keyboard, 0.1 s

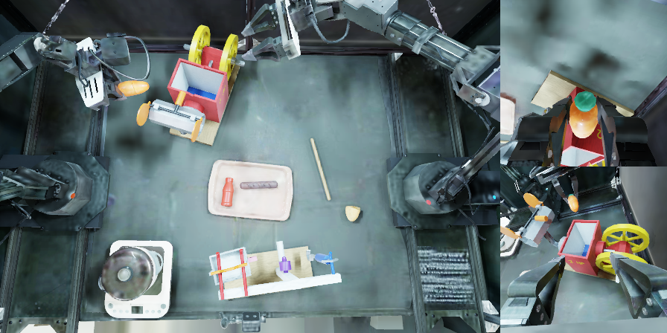R 16 614 417, -90 41 -14, -3 26 97, 62. L -281 699 343, 38 92 8, -28 3 96, 24. Camera 850, 4 97 22, 100 -4 0

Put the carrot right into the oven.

L> d1 r3 s5 e4 x24
